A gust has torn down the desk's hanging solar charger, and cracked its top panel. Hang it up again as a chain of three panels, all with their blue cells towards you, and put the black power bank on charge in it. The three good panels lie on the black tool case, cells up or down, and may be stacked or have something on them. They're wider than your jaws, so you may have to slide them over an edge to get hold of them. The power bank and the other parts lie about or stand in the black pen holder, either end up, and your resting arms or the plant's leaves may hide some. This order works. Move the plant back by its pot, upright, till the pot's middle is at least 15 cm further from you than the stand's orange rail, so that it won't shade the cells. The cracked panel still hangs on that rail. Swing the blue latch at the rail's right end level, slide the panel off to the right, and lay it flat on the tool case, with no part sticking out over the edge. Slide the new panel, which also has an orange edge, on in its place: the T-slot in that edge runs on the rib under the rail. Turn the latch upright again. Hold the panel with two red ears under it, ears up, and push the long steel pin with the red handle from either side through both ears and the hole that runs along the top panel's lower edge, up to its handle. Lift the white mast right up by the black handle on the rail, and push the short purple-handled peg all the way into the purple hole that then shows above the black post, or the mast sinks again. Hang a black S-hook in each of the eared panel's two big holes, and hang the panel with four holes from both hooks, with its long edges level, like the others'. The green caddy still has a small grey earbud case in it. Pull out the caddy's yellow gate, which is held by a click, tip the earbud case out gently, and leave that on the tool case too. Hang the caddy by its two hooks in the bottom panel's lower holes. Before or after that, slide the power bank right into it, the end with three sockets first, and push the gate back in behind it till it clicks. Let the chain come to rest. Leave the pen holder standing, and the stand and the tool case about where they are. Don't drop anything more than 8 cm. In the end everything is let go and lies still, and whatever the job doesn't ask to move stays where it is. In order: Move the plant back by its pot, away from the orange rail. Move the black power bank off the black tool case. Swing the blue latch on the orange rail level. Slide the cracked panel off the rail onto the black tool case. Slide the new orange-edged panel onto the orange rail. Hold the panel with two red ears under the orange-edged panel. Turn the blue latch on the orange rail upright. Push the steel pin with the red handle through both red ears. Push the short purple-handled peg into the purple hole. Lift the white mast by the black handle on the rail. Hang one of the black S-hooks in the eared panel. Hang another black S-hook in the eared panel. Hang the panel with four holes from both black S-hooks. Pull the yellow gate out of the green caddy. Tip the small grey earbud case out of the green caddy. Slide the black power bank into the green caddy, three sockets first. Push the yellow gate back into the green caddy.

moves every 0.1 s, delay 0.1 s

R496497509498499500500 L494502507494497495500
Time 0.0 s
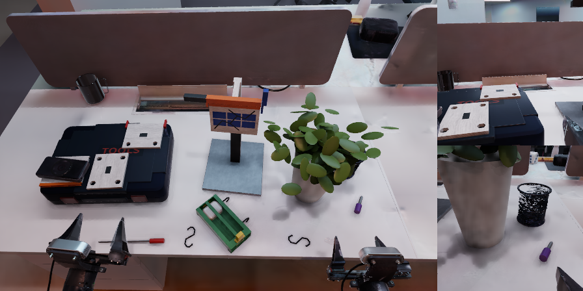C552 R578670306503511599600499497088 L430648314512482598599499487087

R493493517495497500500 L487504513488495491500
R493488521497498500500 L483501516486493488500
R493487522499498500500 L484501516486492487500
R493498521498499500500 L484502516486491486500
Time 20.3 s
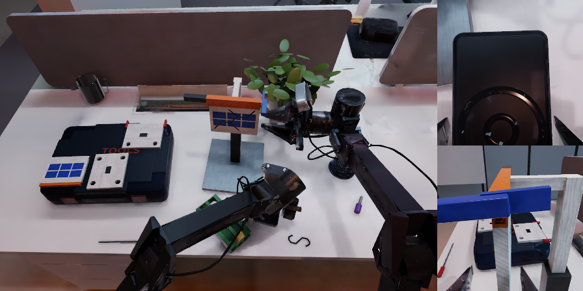C552 R525629367401500514514502599032 L534691343513587547596501471070

R485501506 L515510501501503499490
R484502506 L515511502501503499490
R489501505 L514506501502502498490
R497501505 L511504501502501497490
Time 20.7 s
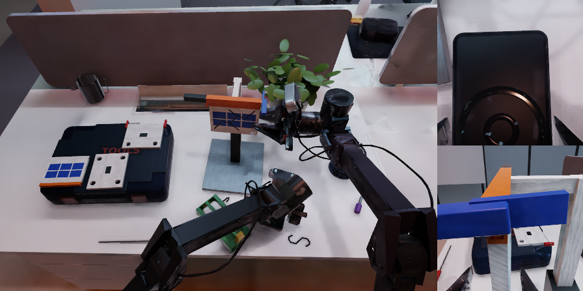C552 R520630368401500513513502599032 L538696342513588546595503468070

R500500505 L508505502502501497490
R501500504 L505507502
R502500505 L504507502
R502499504 L505505503
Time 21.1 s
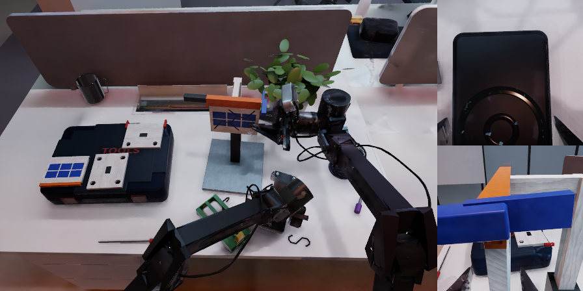C552 R519630368401500514514502599032 L539699342514588546594502467070

R502499504 L505506503
R501500503 L505505503
R501500502 L504503502
L504500502
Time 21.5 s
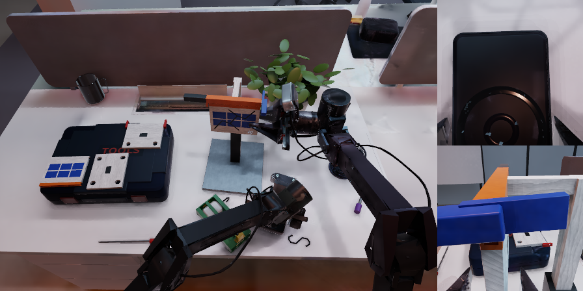C552 R519630368401500515515502599032 L540701342515587547594502467070

L503500502
L503500501
L503500502
L502500501
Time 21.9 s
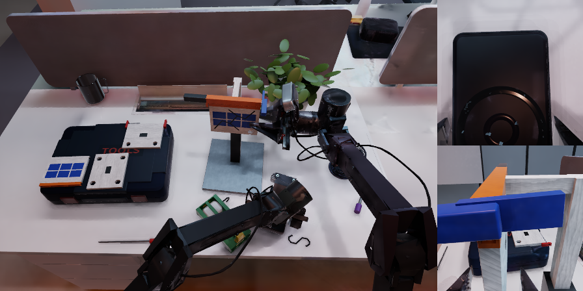C552 R519630369401500515515502599032 L540701342515587547594501467070

L502500501
hold
hold
hold
R500500500500500500468 L501500501500500500517
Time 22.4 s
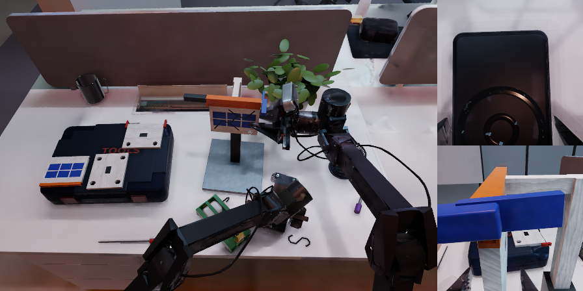C552 R519630369401500515515502599032 L540701342516587547594501467070

R500500500500500500468 L501500501500500500517
R500500500500500500483 L500500500500500500514
R500500500500500500490 L498502498
R500500500500500500490 L497502498
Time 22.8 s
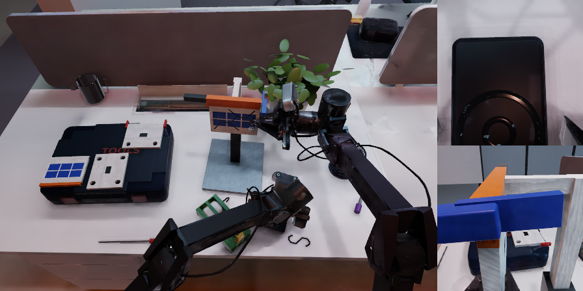C552 R519630369401500515515502599011 L541700343517586548594500467086

R500500500500500500490 L498502499
hold
hold
hold
hold
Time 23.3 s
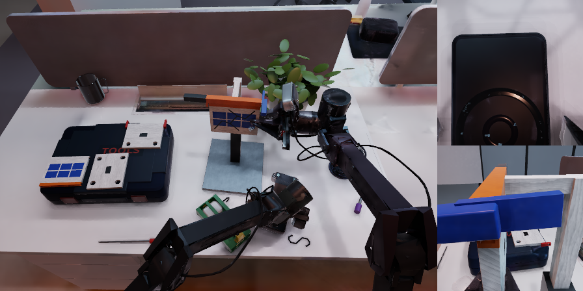C552 R519630369401500515515502599011 L541701343516587547594500466086

hold
R504500499 L498485496500499500500
R508500499 L496471493
R511500499 L497459492500498498500
R521500497 L492458493499491494500
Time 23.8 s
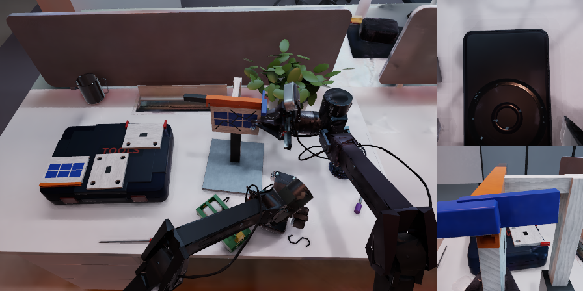C552 R520630369401500515515501599011 L539695341515587547594501467086

R530501496 L483465492497485492500
R536501496 L478469493495481491500
R535501495 L478470494495480490500
R535500495498500499490 L478471494495479490500
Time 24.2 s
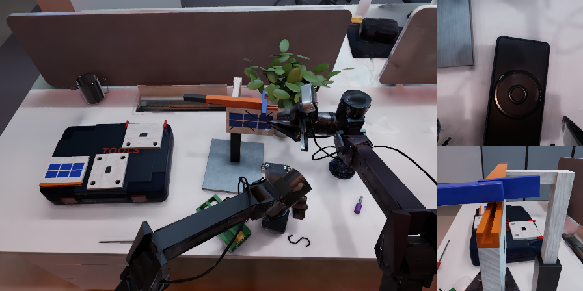C552 R531630367401500515515500599011 L533682339515587547598491484086

R535500495 L478472494495479490500
R535501495 L478472493495479490500
R534500495 L478472493495479489500
R534500495 L478473493495479490500
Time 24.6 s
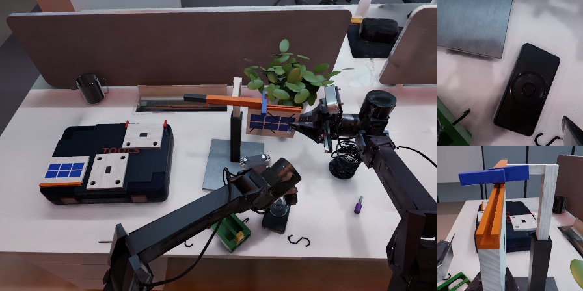C552 R544630365401500515515501599011 L525670338514588546597479511086

R533499495 L478474493495479490500
R513511492502501500490 L480478495495480491500
R492523486505499499490 L481479497496481491500
R483521487506499499490 L486485497497486493500
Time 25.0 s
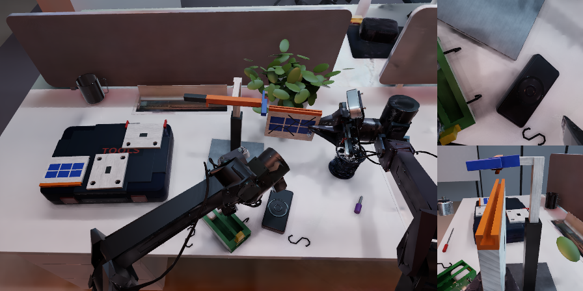C552 R554634363402500517517501598011 L516661336512589544589470536086

R483519489509500499490 L486486498497486493500
R484522488510501498490 L485486499497484492500
R487520490508501499490 L487488499497486493500
R485521490508500499490 L486489500497486493500
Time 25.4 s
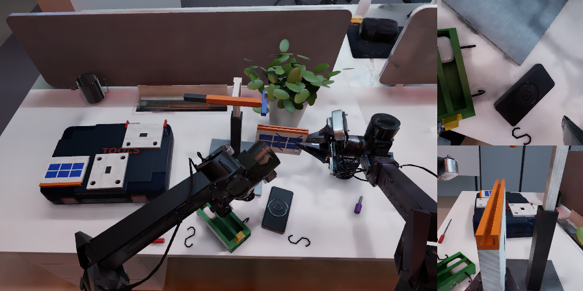C552 R547644360402500517517494598011 L511656336511589543578465552086

R483522488510501499490 L484489501497485493500
R485519490508501499490 L487490501497487494500
R482516490509500499490 L486491502497485493500
R478519488510500499490 L483493503497483492500
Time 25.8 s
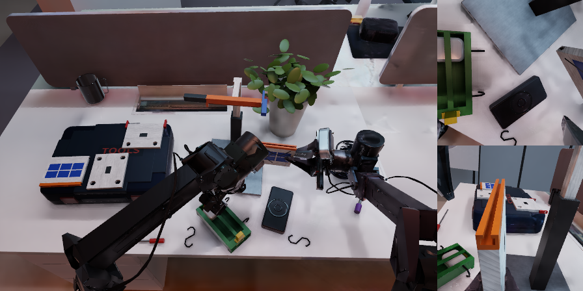C552 R541653356402501518518485597011 L505652337510590543565462566086

R483515491507500499490 L487494502498487494500
R479512491507500499490 L486494502498486494500
R474514490508502499490 L483494502497483492500
R479510491506501500490 L487495502497487494500
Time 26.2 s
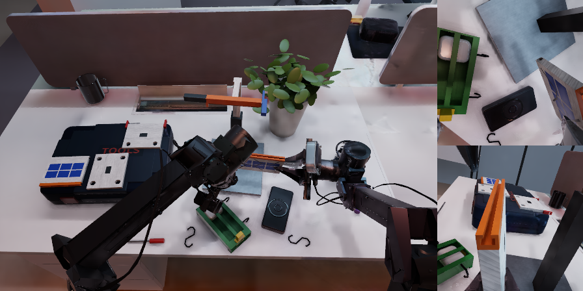C552 R534660352402501519518476595011 L500650338509590542548459577086

R477504492507500500490 L487495503497487494500
R472503492507501499490 L486495502497485493500
R475503492505501499490 L489497501498488494500
R474500491505501500490 L490496501498490496500
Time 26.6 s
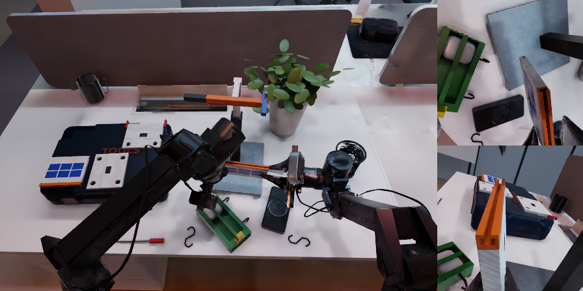C552 R524663349402501519518469593011 L494648340509591541530458586086

R475496493506502500490 L494498501498492497500
R472495492506501500490 L494499501498493497500
R483495494504500500490 L497501500498496498500
R488496496503501500490
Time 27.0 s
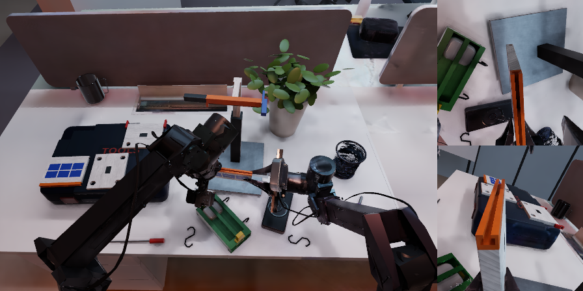C552 R514663347402501520518464592011 L491647341508591541520458589086

R488496496504501500490
R486496495504500500490 L501501499
R488496495503500500490
R491496496
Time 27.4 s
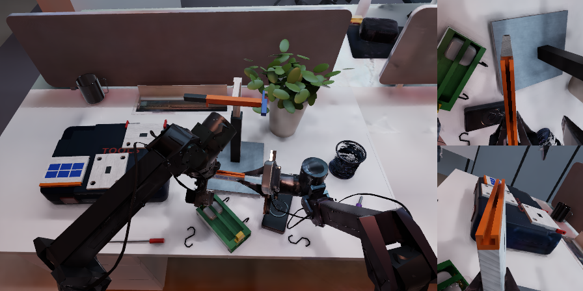C552 R509663346402501520519461590011 L491646341508591541519459589086

R492496497503501500490
R492497496
R492497496
R492496496
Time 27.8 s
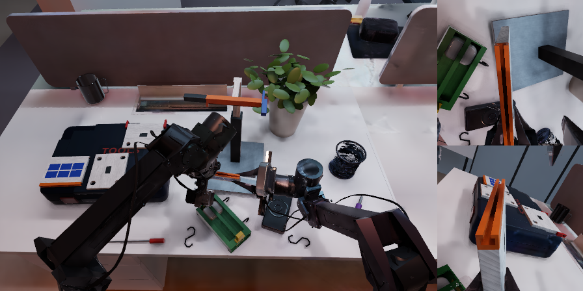C552 R506663346402501521519459589011 L491647341508591540519459589086

R495496497
R498496498
R500497499
R500497499
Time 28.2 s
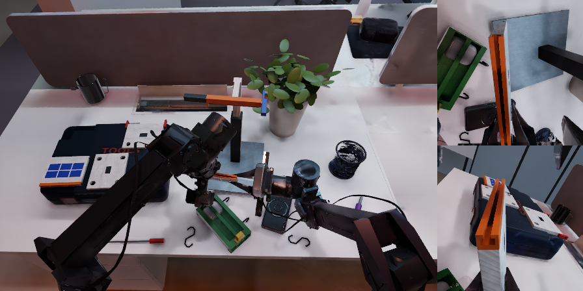C552 R505663345402501521519459589011 L491647341508591540519459589086

R500497498
R500498499
hold
hold
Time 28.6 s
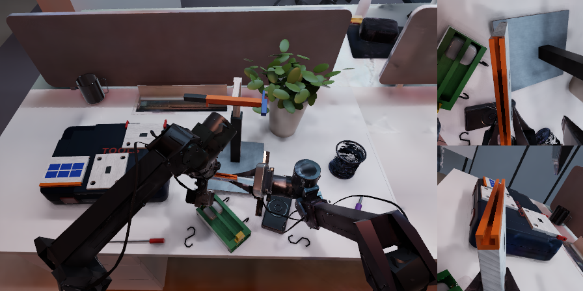C552 R505662345402500521519459589011 L491647341508591540519459589086

hold
L501507503500499500460
L502513505500499500460
L502514507500499500464
L503511507501499500484
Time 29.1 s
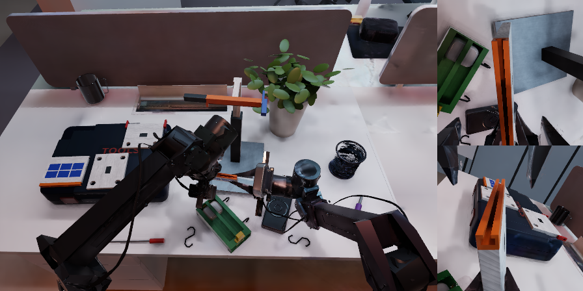C552 R505662345402500521519459589011 L492650341507592539519460590048

L502509506501500500494
L501508505
L501507505
L502506505
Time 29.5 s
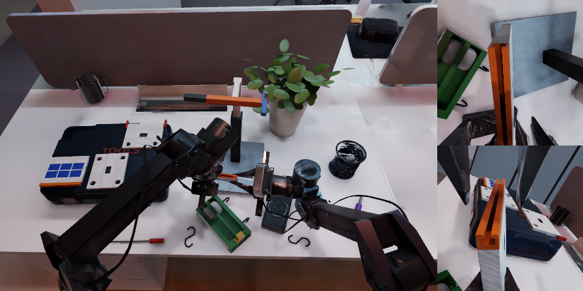C552 R505662345402500521519458589011 L492654343507592539518460590037

L502506505
L501505504
L501503503
L501501502
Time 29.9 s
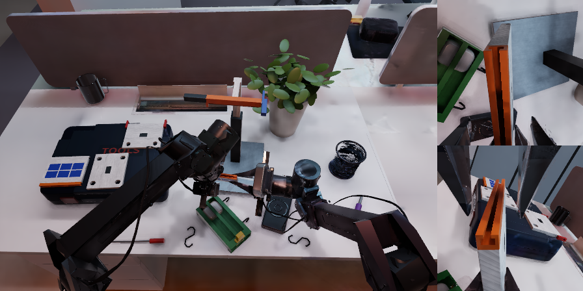C552 R505662345402500521519458589011 L492655344507592539518460590037

hold
hold
L500501501500500500464
L500501501500500500464
L500501500500500500479
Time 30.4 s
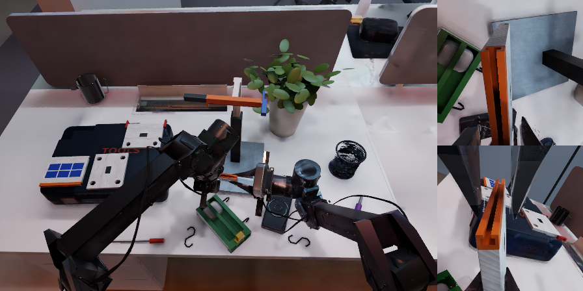C552 R505662345402500521519459589011 L492656344507591540518460590017

L500500500500500500490
L500500500500499500490
L500500500500499500490
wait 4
R500500500501500500526
R500500500501500500526
R500501500501500500519
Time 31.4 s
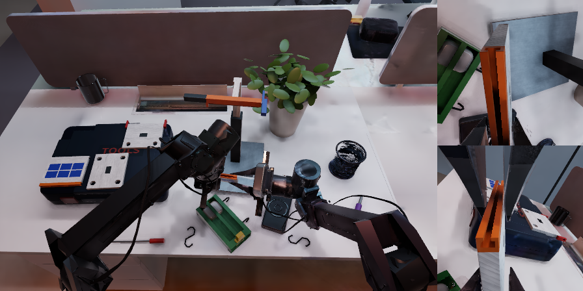C552 R505662345402500521519458589025 L493656344507592539517460590011

L499498500
R500502500 L485498504
R500502500 L471498508502500499490
R500502500 L462496512502499498490
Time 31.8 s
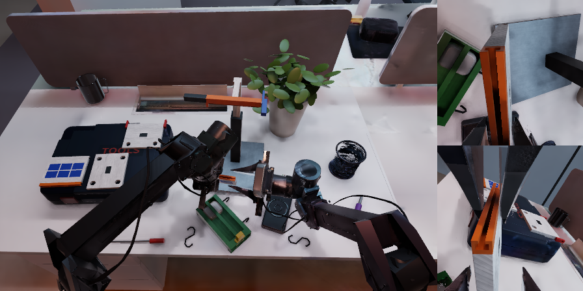C552 R505661345402500521519457588035 L489657344506592539517461590011

R500502500 L465493515504499496490
L468494516504499495490
L469494517505498494490
L482495511504499496490
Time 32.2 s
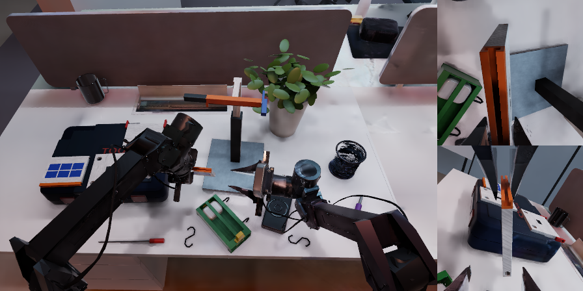C552 R505662345402500521519457588035 L475656350508591542512458590011

L482494511504499496490
L477495513505499496490
L466494518506497496490
L479493513505499497490
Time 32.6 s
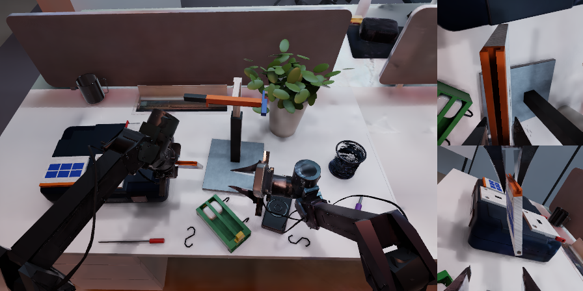C552 R505662345402500521519457588035 L465656355509589545506454589011

R505500499 L482493512505500497490
R510500498 L477494513506500497490
R513499498499500500500 L467494518507498497490
R509496499 L480494513506499498490
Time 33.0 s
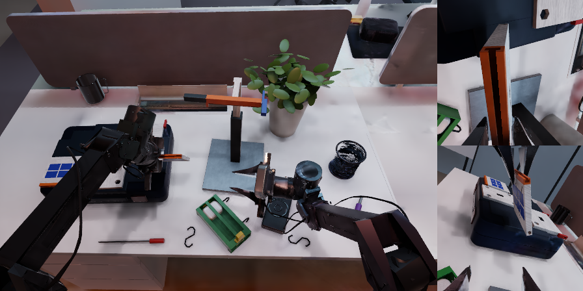C552 R507663344402501521519459589035 L455655360510586550501450587011

R508495498 L482494512506501498490
R511497497 L477494514507501498490
R513496496 L466493518508499499490
R509496498 L480494513507500499490
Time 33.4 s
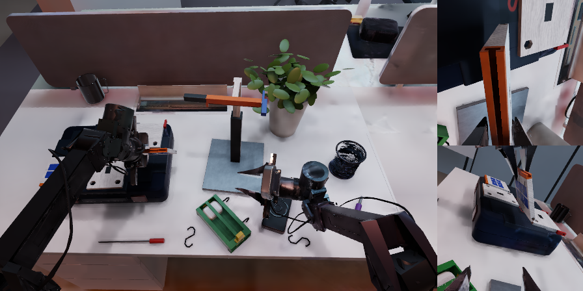C552 R510663344402501521519459589035 L444655364509583555498445584011

R504495499 L482495513507501499490
R501495499 L477495515508501498490
R501496499 L466495519509499499490
R501496499 L466496520509499500490
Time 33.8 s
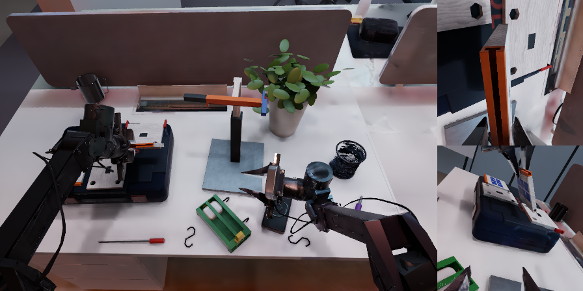C552 R512663344402501522519459589035 L434655369508580560495440580011

R501495499 L469498520509500500490
R500496499 L469500520509501500490
L468500520510501501490
L467500520510501501490
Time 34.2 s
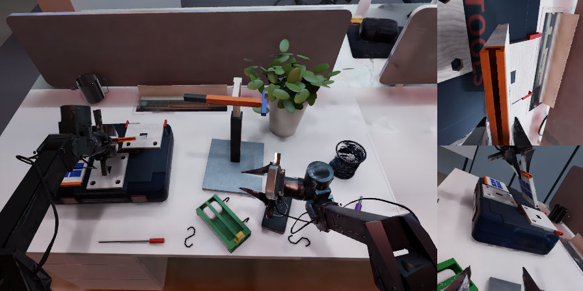C552 R512662343402500521519458589035 L421656376506574567492434575011

L468500520510501501490
L481498514507502501490
L481498514507502502490
L476498517509503503490
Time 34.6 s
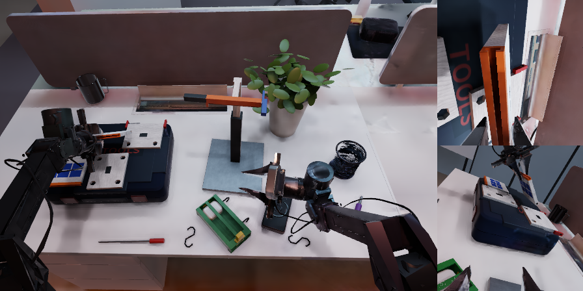C552 R512662343402500521519458589035 L410658381503570572492429570011

L467498520510502504490
L478496514508502503490
L481495515508503503490
L477494518510504504490
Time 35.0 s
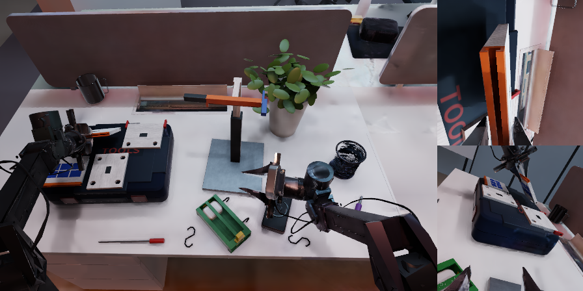C552 R512662343402500521519458589035 L399660386501565576494424565011

L470496519510503504490
L477494514508502504490
L487496512508503503490
L492500510507504503490
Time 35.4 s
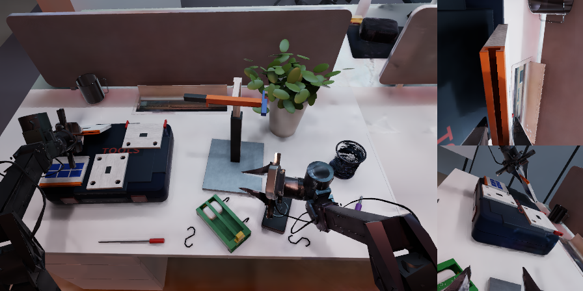C552 R512662343402500521519458589035 L390663390499561580496420560011

L493504509506503502490
L494502506504502502490
L498500505504503501490
L500500504504503501490
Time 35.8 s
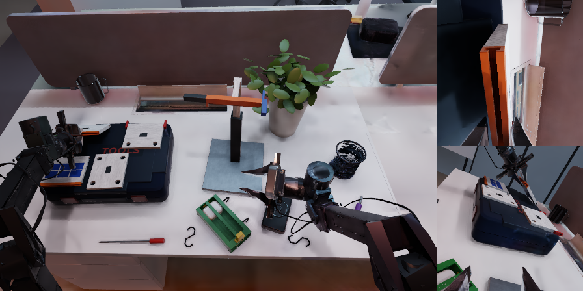C552 R512662343402500521519458589035 L388666392499558581498419558011

L500502504504502501490
L501502504504502501490
L501501504504502501490
L501501503503502501490
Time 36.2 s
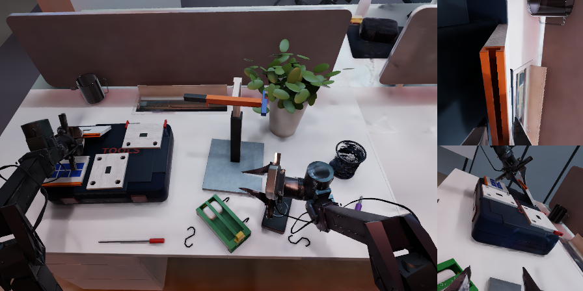C552 R512662343402500521519458589035 L388668393499557582499418557011

L501502503502502501490
L501501502
hold
hold
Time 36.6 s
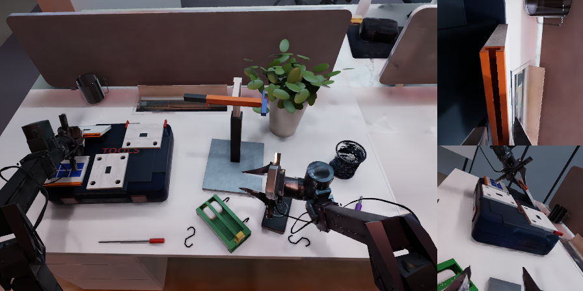C552 R512662343402500521519458589035 L387669393499556583499417556011

hold
hold
hold
hold
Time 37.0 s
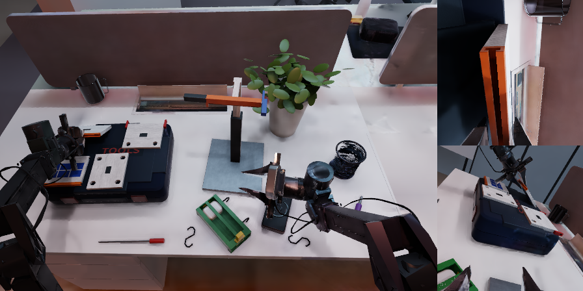C552 R512662343402500521519458589035 L387669393500556583500417556011

hold
hold
hold
L500500500500500500540
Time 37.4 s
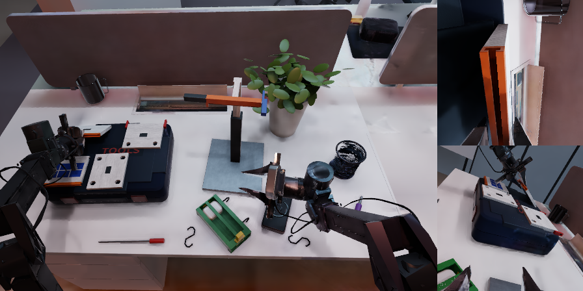C552 R512662343402500521519458589035 L387669393500555583500417555011

L500500500500500499540
L500500500500500499540
L500498500501500500540
L500497501501500500531
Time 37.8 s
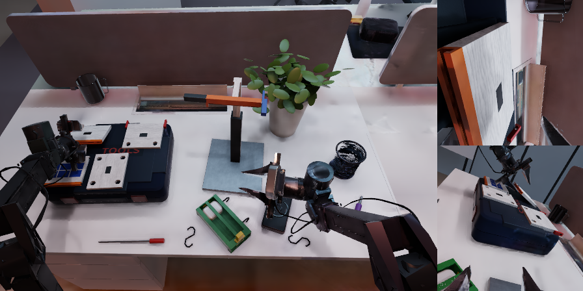C552 R512662343402500521519458589035 L388670393501556583500417556061

L500497501501500500516
L499496501
L499497501
L500497491
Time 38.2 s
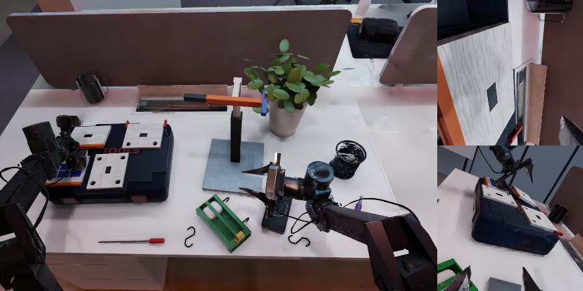C552 R512662343402500521519458589035 L388670393501556583500417556084

L500497480501499500500
L499488474
L499479475500499501500
L498480479498502506500
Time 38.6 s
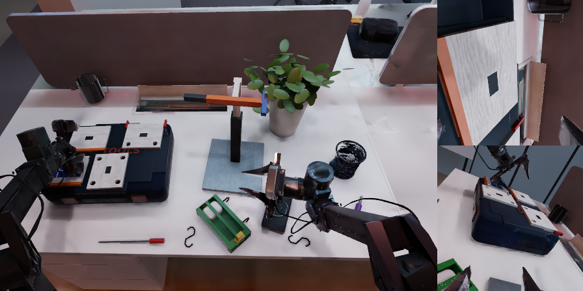C552 R512662343402500521519458589035 L388666386500555584499416555084

L498488482494505510500
L497498485491508513500
L495501487491510516500
L494504487491511517500
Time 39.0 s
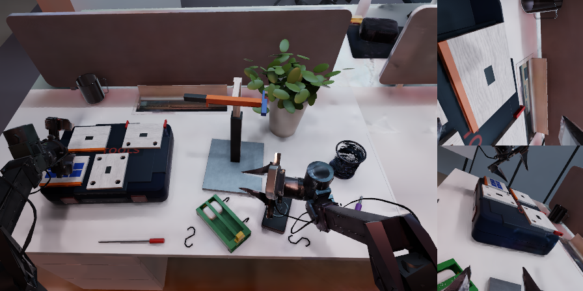C552 R512662343402500521519458589035 L387660381499558581514420558084

L494505487491512518500
L494503488491512518500
L494503488491513517500
L494504487491513517500
